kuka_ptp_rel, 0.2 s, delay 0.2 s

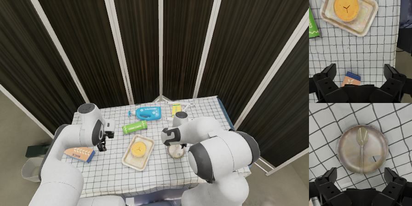R joints 1 0 9 -154 7 148 -16, 385 -177 99, -10 5 -99, -43 -90 0, 85. L joints 1 -41 -1 -153 1 113 46, 338 254 323, 3 2 -100, -100 2 -3, 85. Camera -109 -22 1158, 65 -3 -76, -8 -100 -3

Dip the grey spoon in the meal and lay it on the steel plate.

R: GRIP(85.0)
